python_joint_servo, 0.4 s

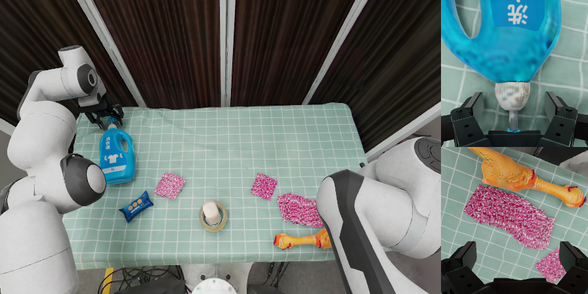R joints -21 -29 7 -155 4 127 92, 357 -339 240, 0 0 -100, -43 90 0, 85. L joints 22 71 -8 -41 8 92 135, 671 480 32, -33 -9 -94, -28 96 0, 64. Camera 198 -37 890, 42 5 -90, 8 -100 -2
right.servo_j([-0.359, -0.500, 0.115, -2.706, 0.070, 2.210, 1.610])
right.gripper.move(0.085)
left.servo_j([0.385, 1.237, -0.144, -0.717, 0.146, 1.600, 2.354])
left.gripper.move(0.064)

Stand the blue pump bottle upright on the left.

left.servo_j([0.385, 1.238, -0.145, -0.717, 0.147, 1.598, 2.354])
left.gripper.move(0.024)
